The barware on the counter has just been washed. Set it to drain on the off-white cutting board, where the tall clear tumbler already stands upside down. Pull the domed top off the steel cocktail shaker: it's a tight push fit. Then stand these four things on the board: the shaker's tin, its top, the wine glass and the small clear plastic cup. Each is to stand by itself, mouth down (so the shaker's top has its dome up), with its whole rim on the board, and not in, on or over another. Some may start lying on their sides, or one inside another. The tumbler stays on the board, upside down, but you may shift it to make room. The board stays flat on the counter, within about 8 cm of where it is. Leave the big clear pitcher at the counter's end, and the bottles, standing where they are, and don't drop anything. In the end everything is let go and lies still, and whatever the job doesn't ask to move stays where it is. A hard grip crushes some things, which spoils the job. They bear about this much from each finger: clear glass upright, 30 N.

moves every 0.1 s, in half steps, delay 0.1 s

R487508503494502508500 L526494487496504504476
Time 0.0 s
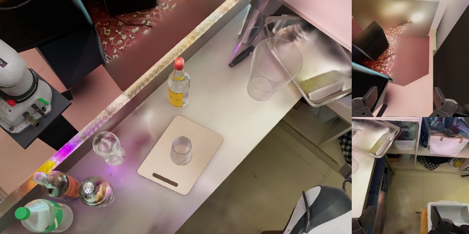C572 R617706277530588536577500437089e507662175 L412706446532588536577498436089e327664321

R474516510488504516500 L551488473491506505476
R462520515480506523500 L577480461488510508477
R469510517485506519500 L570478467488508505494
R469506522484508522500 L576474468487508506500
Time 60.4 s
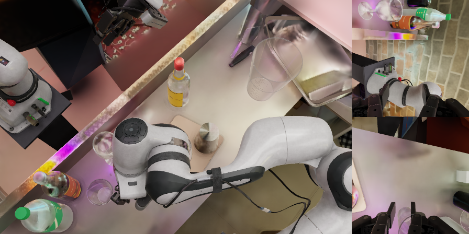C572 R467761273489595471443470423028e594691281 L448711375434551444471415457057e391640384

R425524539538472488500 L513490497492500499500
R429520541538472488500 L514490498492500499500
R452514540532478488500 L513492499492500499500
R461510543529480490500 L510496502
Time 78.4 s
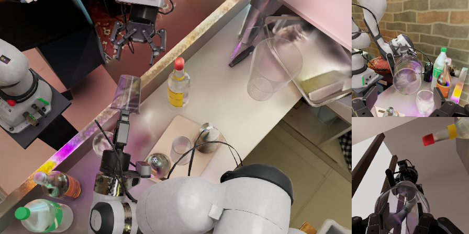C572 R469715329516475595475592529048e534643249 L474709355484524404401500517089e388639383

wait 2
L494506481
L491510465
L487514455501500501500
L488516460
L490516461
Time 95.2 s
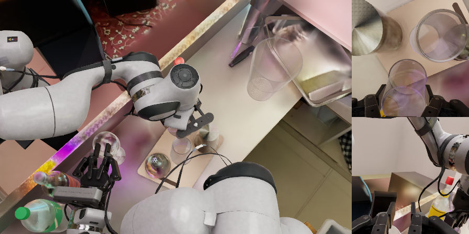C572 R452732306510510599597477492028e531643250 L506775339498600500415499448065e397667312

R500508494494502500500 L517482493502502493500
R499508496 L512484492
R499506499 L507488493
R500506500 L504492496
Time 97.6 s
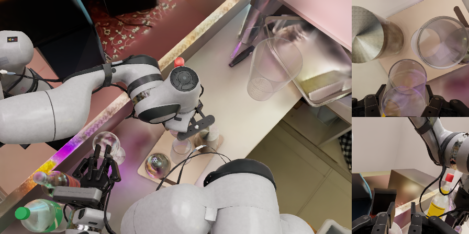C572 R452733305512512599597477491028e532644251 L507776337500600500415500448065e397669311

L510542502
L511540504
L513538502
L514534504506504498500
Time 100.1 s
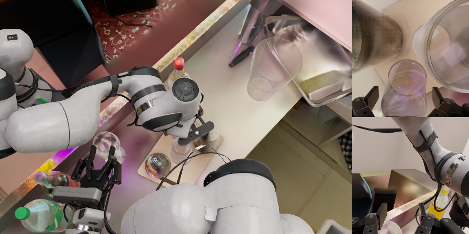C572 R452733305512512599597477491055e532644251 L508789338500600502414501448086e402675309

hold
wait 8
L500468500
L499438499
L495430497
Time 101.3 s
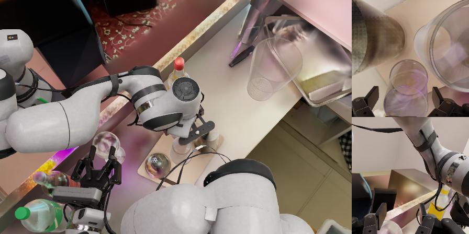C572 R452733305512512599597477492056e532644251 L510787338501600502414502448086e401675309

R499522496504496507500 L474418491
R498546494506490513500 L454414490500498506500
R498546494506490513500 L452434491500496506500
R495554491508486515500 L425448494497484503500
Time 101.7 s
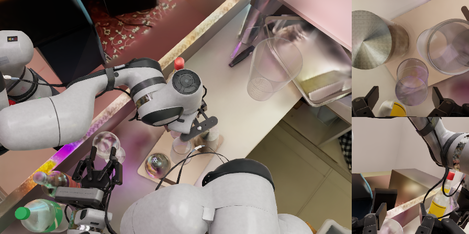C572 R452735305510512599597479492056e531644251 L511776337502600502414503449086e398672309

R492556491507484517500 L405462498496472501500
R489558491507484517500 L392472502496468498500
R489568488506482519500 L386472513495466497500
R490576485506482519500 L388472527493462495500
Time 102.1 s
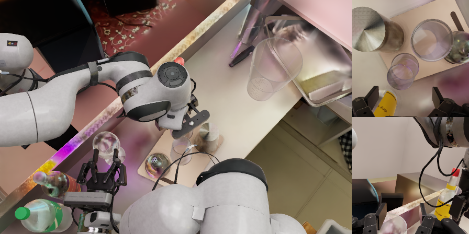C572 R453741305504508600599485497056e527646252 L503768337505600501419504441086e388666309

R490576482503484519500 L400478532493464495500
R491580481503486519500 L415478549492464497500
R490582480502486517500 L430476559490464495500
R490584480502484517500 L439474570490462495500
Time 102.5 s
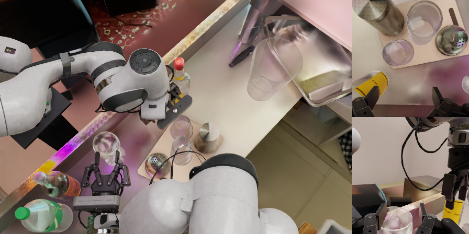C572 R452747305496503600600492504056e523649255 L492761343509600500429506430086e375662309

R493572480501488513500 L454486551492472497500
R494572478501488513500e465574579 L454488551492472497500
R493570477502486514500e467582583 L457486554493470498500
R494578476502486517500 L453480565492466497500
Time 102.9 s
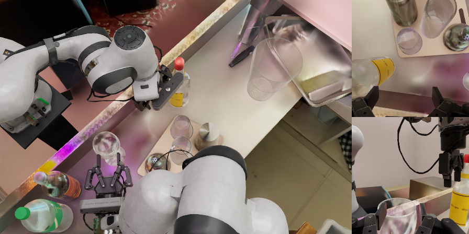C572 R451753304491501600600497509056e519654261 L487755352513599498439507421086e370660311

R497576476499488514500 L457486554493472498500
R497578473498490513500 L454486557494470500500
R495576470498490510500e475600581 L452484561494468500500
R492576470499490511500e478608584 L448478570494466500500
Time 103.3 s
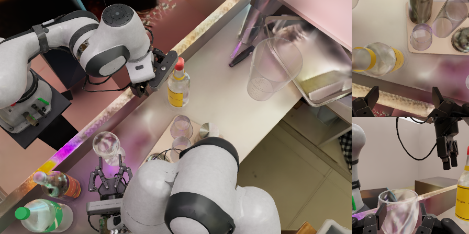C572 R451760304486498599599501514056e517661268 L485749362518598496450506414086e368658313

R496572471497492508500 L450486558496472501500
R503582473493494507500 L448486559497470503500
R502584475491496505500e494608575 L447484563499468501500
R500582476493496507500e497612572 L445478573499466501500
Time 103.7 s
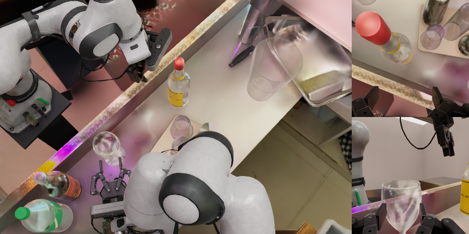C572 R451766303483497598598503517056e515670275 L483743371523597494461504408086e366657314

R501572477493498507500 L447488560500472503500
R503580476487502501500 L448490565501470504500
R500580476486504496500e507608563 L449492572500468506500
R494580476485504495500e509608559 L448488586500464506500
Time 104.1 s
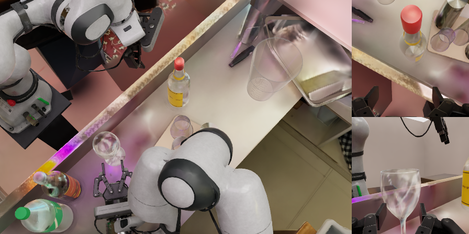C572 R451772302482499598598505518056e515678281 L480737380528596495472503404086e365657314

R496570477488504495500 L452496572501470507500
R500576476485506495500 L457500578504470507500
R500576473485506492500 L462502581507468507500
R498576470484506490500e505594539 L465502590509466508500
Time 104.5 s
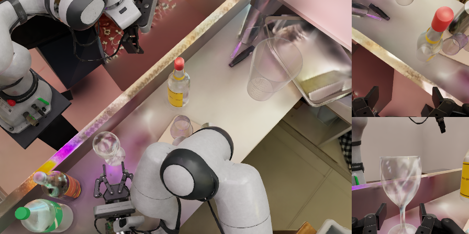C572 R451779302483505599599503517056e516684285 L478733391531595498484503401086e367657314

R496570471485504492500e506588537 L468504579509470508500
R497558473488504495500 L473506572509472508500
R499548474490502498500 L475506562509476508500
R499536474492502499500 L478506557509476508500
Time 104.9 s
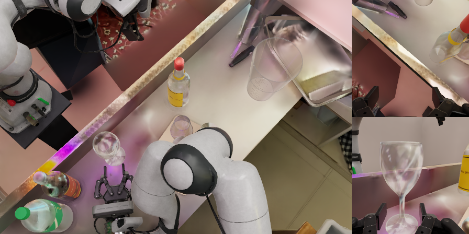C572 R451784301486509599599500515056e517689287 L477731402533594504495506400086e371657314

R499530474493500498500 L478508551507478507500
R497528473 L479510545507480507500
R497528473e506556522 L478512538505484509500
R502530475e506556522 L479514534505484509500
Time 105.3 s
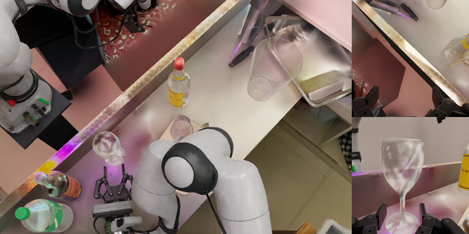C572 R450784301485510598599499515056e517691288 L477729408534594509502508400086e373657314

R504532478493502501500 L480514531504484510500
R507530481493502501500 L481514530504486510500
R504522486 L481516530504486510500
R499510493 L482518524504488510500
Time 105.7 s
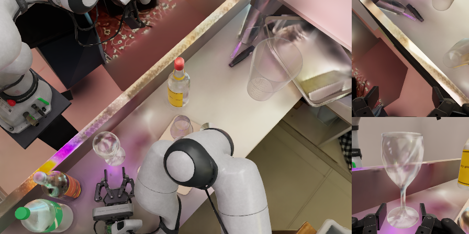C572 R451788299486512598599500514056e518696291 L477728411535593511506510401086e374657314

L482520519502488511500
R497494503 L482522513502490511500
R497492503 L482522510502490511500
R499494501 L482524510502492511500
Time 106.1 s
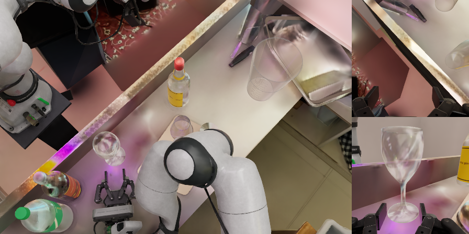C572 R451789298487513598599500513056e518698291 L476728412535593512507510401086e375657314

R499494501 L482524510502492511500
R500494503 L487520509502492509500
R500494503 L490514506500494506500
R500494503 L496508504
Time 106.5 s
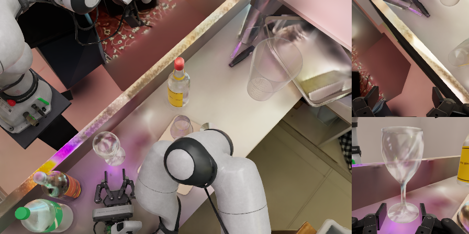C572 R450789298487513598599500513056e518698291 L475730413530594514510512401086e375657314

R500494503 L497504503
R500494503
R500496500
R500498500
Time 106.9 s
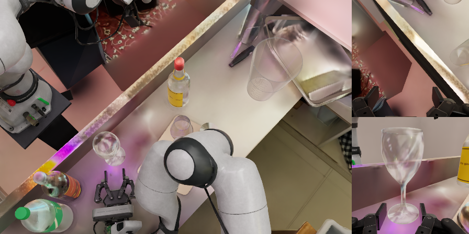C572 R450788298487512598599500513056e518698291 L474730414529595515511512401086e376657314

hold
hold
R502502496
R502502496
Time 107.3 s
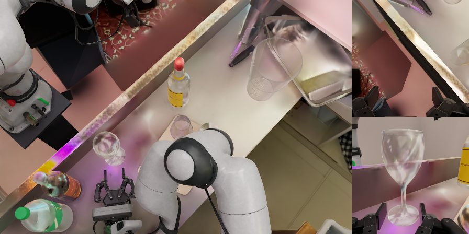C572 R450788299486512598599500514056e518698291 L474730414529595514511512401086e376657314

R502500496
hold
hold
hold
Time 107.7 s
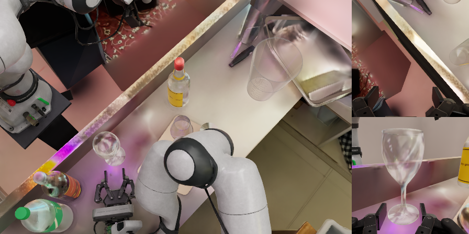C572 R450788298486512598599500514056e518697291 L474731414529595514511511401086e376657315

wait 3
R494504521
R490504541
R488506559
R484504570
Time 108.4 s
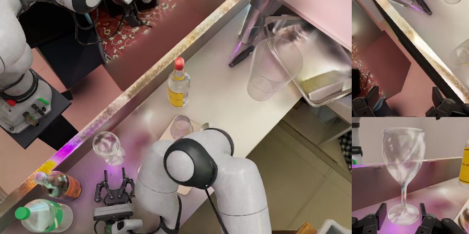C572 R450789300485512598599499515056e518696291 L474731414529595514511511401086e376657315

R487504557
R488506550e510488499
R489508545e506490500
R487508543
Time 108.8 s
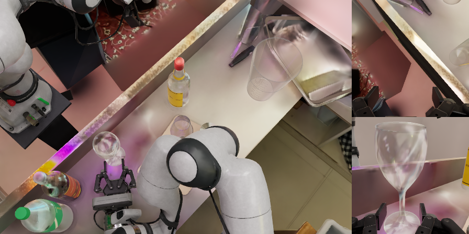C572 R449789307485512598599500515056e520692290 L474730414529595514511511401086e376657315

R489506533
R490506531
R490506528
R490508528
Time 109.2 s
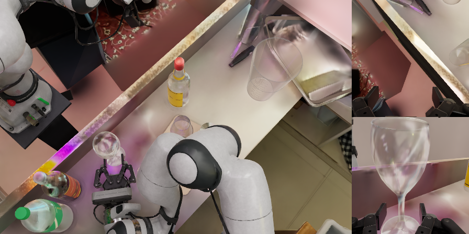C572 R449789311485512598599499515056e521690290 L474730414529595514511511401086e376657315

R491508529e501502501
R490510531e501500501
R491508529
R491506524
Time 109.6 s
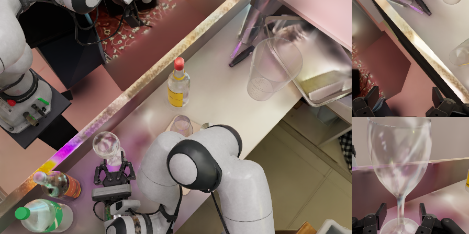C572 R448789314485512598599499515056e521689289 L474730414529595514511511401086e376657315

R492506515
R492506509
R492508509
R492508509
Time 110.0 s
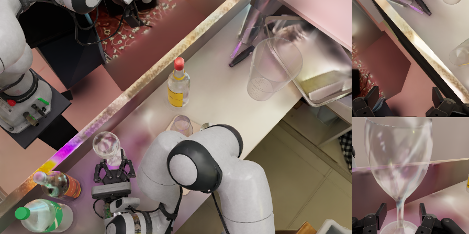C572 R448789315485512598599499515056e521688289 L474730414529595514511511401086e376657315

R492508509
R494508508
R496508504
R497508500
R499508499
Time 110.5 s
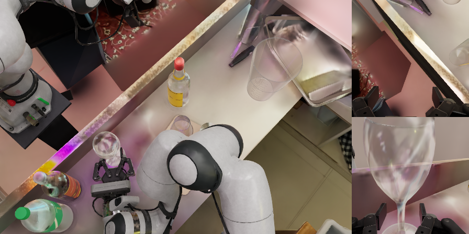C572 R447789317485512598599499515056e521688289 L474730414529595514511511401086e376657315

R500510497
R500510497
R500510497
R500508497
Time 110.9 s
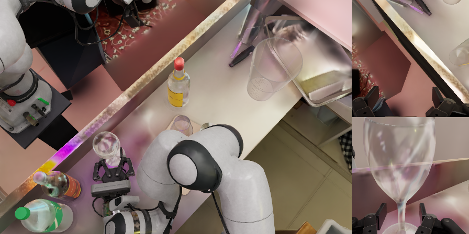C572 R447789316485512598599500515056e521689289 L474730414529595514511511401086e376657315

R501504499
hold
hold
R503494500
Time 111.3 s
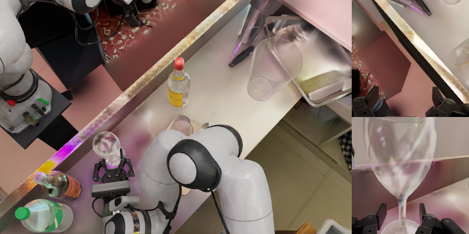C572 R447791316486513598599500515056e521690290 L474730414529595514511511401086e376657315

R503494500
R503496500
hold
hold
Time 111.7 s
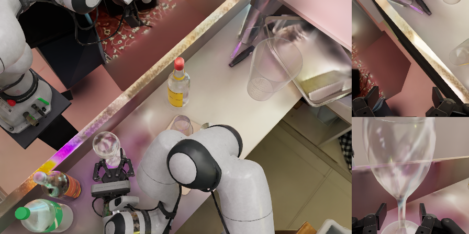C572 R447790316486512598599500514056e521690290 L474731414529595514511511401086e376657315

hold
R500498497500500500460
R500498497500500500460
R500498497500500500460
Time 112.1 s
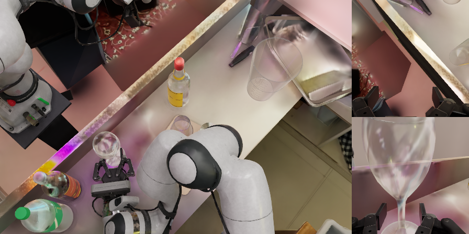C572 R447790317486512598599500514048e521690290 L474731414529595514511511401086e376657315

R500498497500500500461
R500498497500500500476
R500500497500500500484
R500500497500500500489
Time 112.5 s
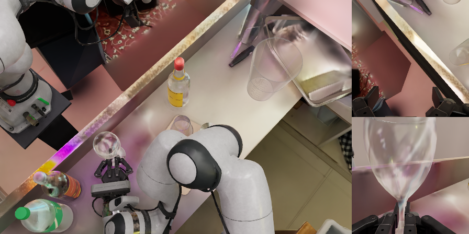C572 R447790316486512598599500514012e521690290 L474731414529595514511511401086e376657315

R500500497500500500489
R501500499500500500489
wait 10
R503462500
R504426499
R520388498501510499490
R538362501506518495490
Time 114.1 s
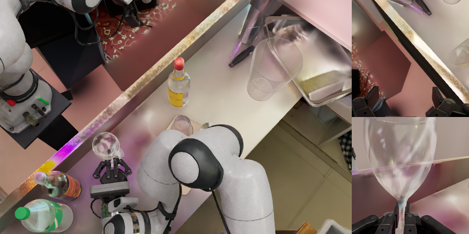C572 R446787315486513598599503513012e522689290 L474731414529595514511511401086e376657315

R557344498509526489490
R567340494513530488490
R570340492515534487490
R571344490515534487490
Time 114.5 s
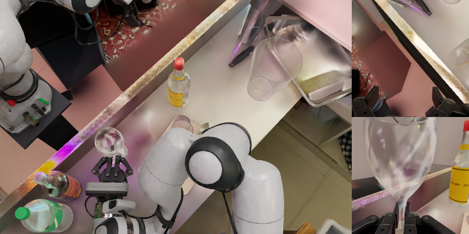C572 R454768314502510599600503498012e528682289 L474731414529595514511511401086e376657315

R570346492512536487490
R571348493512536487490
R573354492512536487490e521420452
R574362490512538487490e516420449
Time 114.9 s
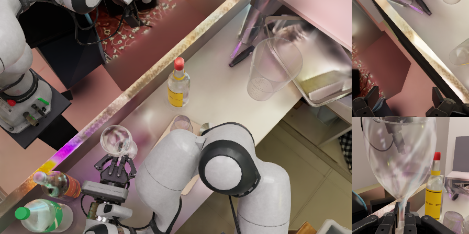C572 R465748311522505597598501478012e531675286 L474731414529595514511511401086e376657315

R550398496495526446490
R524430503477516408490
R502456509462508376490
R496468511454506364490e483410414
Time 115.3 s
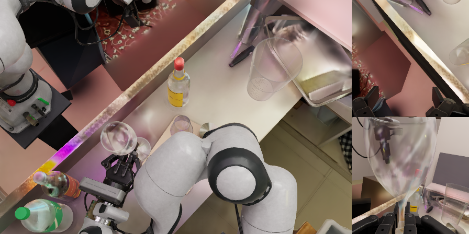C572 R473736309534500594590472468012e533668282 L474731414529595514511511401086e376657315

R492474509452504361490e480408408
R490470509452504358490
R488462508455502358490
R487464506454502357490
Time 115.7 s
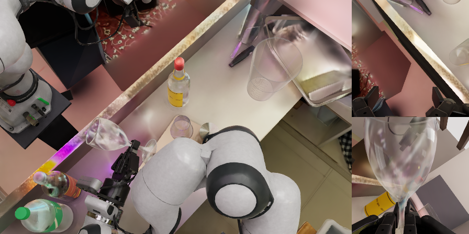C572 R474737309534501594547413484012e532662276 L474731414529595514511511401086e376657315

R488470505452504358490e475428405
R490474506452504358490e475432405
R490470506453504360490
R488464505453504360490
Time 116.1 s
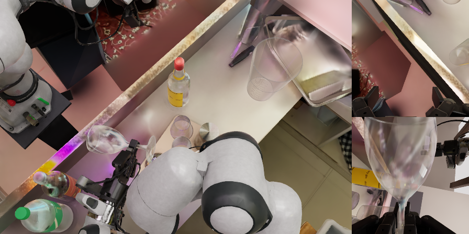C572 R474737310534501594475404510012e530656270 L474731414529595514511511401086e376657315

R488464505453506360490
R490470504452506361490e481448412
R490474504451506360490e481450412
R488470505452506361490
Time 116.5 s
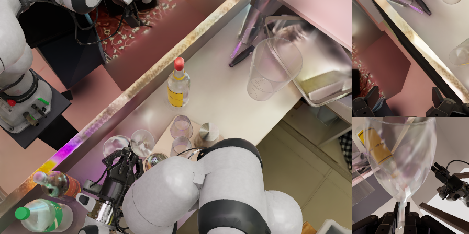C572 R474737310534500594418451529012e528653264 L474731414529595514511511401086e376657315

R515458490468516403490
R544456474485526444490
R544458474497526476490
R549472468504528486490e476482455
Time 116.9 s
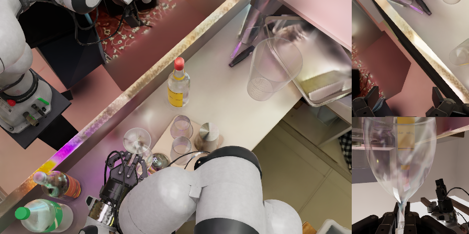C572 R478735308539498592408500539012e526650259 L474731414529595514511511401086e376657315

R555486462506528492490e470492466
R562496456509530495490
R568494453510530499490
R572494452508532501490
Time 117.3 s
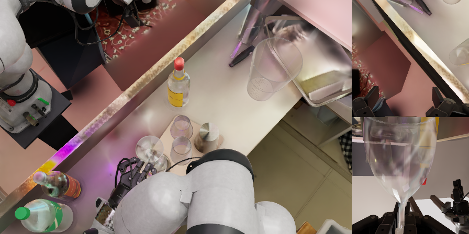C572 R489736302550493586414504550012e523650258 L474731414529595514511511401086e376657315

R572498455507532502490
R578498458508534501490
R582498460508534501490e491498490
R569498466506530500490e492496488
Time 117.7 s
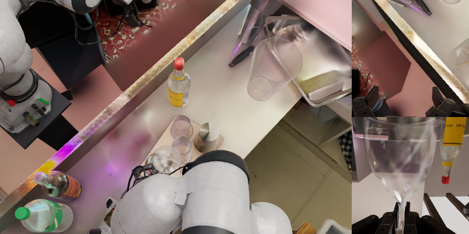C572 R501736296562489578422502563012e521651257 L474731414529595514511511401086e376657315

R556522472503522500490
R541538477503516500490
R528540480503510500490
R514550482500508500490
